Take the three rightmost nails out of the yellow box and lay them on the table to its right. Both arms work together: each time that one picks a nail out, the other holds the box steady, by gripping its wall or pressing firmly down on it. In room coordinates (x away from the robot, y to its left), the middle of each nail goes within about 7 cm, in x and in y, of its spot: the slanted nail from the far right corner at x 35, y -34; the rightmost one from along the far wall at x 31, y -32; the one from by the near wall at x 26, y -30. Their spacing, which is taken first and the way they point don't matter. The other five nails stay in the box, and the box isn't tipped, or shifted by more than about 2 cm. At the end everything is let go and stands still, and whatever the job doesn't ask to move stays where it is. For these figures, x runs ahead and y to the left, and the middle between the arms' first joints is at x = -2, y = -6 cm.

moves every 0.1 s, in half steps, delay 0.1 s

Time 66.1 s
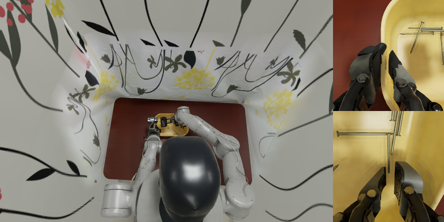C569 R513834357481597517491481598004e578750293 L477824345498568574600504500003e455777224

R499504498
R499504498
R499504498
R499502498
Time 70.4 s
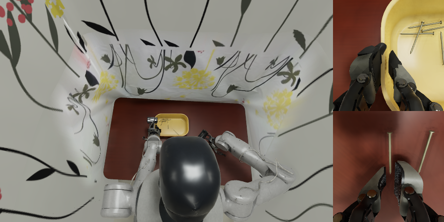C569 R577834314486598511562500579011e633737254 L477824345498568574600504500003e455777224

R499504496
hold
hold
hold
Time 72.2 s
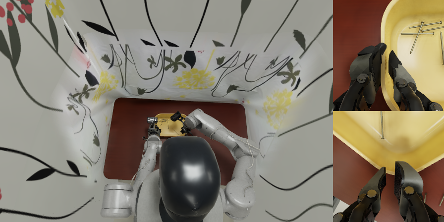C569 R523817334482598495573517566011e598747288 L477824345498568574600504500003e455777224

R448564516498502501500
R478562498
R489546494
R496520500e492494507
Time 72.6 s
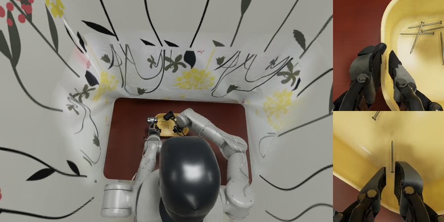C569 R516828336482598494574518565011e587749291 L477824345498568574600504500003e455777224

R500506500e499488509
R504496505
R503494507
R502496506
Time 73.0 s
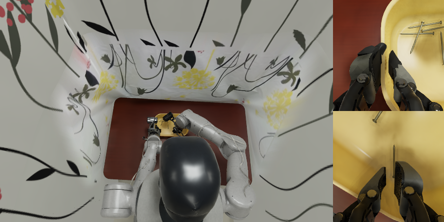C569 R516829335482598493574518565011e586748292 L477824345498568574600504500003e455777224

R501496504
R503498503
R503498501
hold
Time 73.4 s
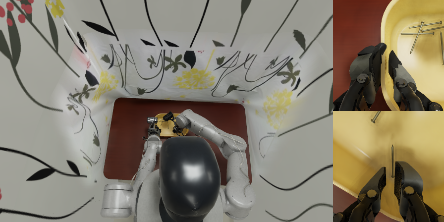C569 R516829336482598494574518565011e587748292 L477824345498568574600504500003e455777224

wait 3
R500514500500498500500
R501528497
R502530495
R499524492
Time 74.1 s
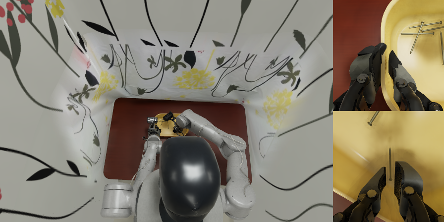C569 R517832336482598494574518565011e586749292 L477824345498568574600504500003e455777224

R497518497
R497516497e491494505
R499510496499498498490e494492507
R501506497501498497490
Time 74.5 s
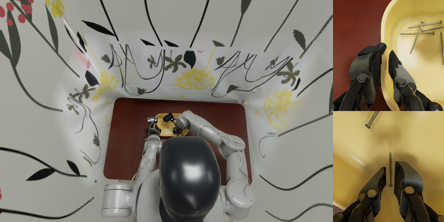C569 R516834336482598494573518566005e585749292 L477824345497568574600504500003e455777224

R499504498
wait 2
R499504498
R499488498
R501472497
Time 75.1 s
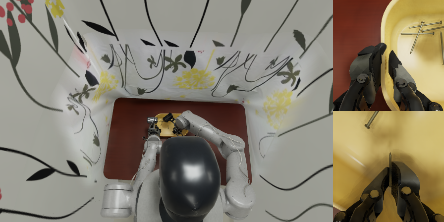C569 R516834336482598494573517566002e586748292 L477824345497568574600504500003e455777224

R507446502
R512428508
R513426512
R511432511
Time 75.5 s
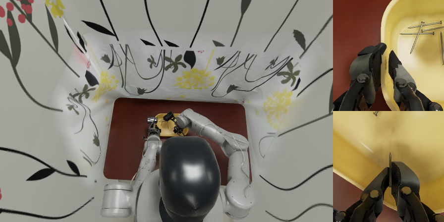C569 R518822336483598494573517566002e589744294 L477824345497568574600504500003e455777224

R507460506e514470510
R502482506e505480509
R505498502
hold
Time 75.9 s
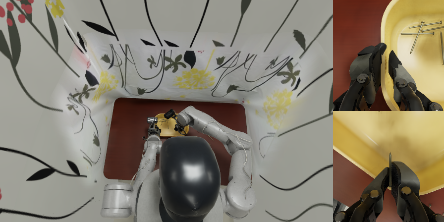C569 R518817336482598494573517566002e592740294 L477824345497568574600504500003e455777224

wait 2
R521490488
R540482476503500497499
R572482458504502494499
R588486445507500495499
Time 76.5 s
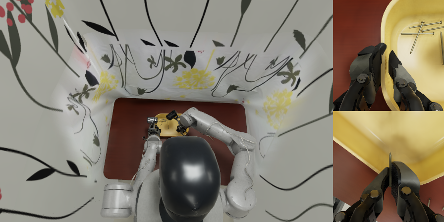C569 R525815332484599496574515566002e601739291 L477824345497568574600504500003e455777224

R609498433508500493499e607470444
R615506426508502493499e607466432
R619518425508502493499
R616528428510502492499
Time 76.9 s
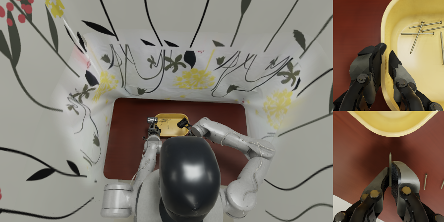C569 R546815319488599503574507567002e619734279 L477824345497568574600504500003e455777224

R610546424505502492499
R604556424504502494499
R577568443
R552574457499502496499
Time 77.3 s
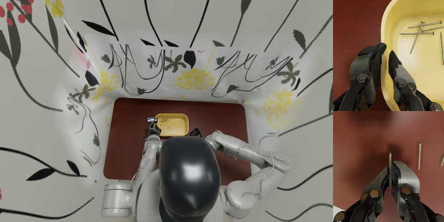C569 R565825307491599509575501566002e630732266 L477824345497568574600504500003e455777224

R526560477
R512546487
R501524497500500500514
R499510496498500501509
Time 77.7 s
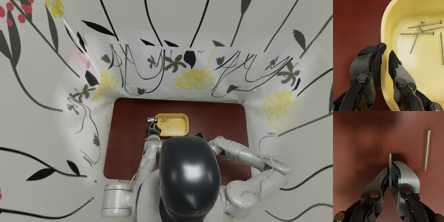C569 R568834305493599509575500566004e631733263 L477824345497568574600504500003e455777224

R499504498498500501506
hold
hold
hold
